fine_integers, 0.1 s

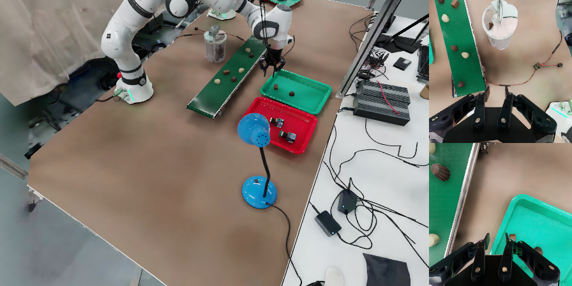R 595 -98 65, -1 1 -100, 95 32 -1, 42. L 266 229 216, -5 -17 -98, -96 27 0, 42. Camera 851 -1154 861, -30 50 -81, 87 49 -2
59484,-9795,6526,-18269,-25417,-22,4208,26629,22903,21631,18133,-23850,1630,4223

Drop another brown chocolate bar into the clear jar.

64505,-11030,4759,-18257,-25637,54,4217,26626,22905,21631,18130,-23850,1625,4178
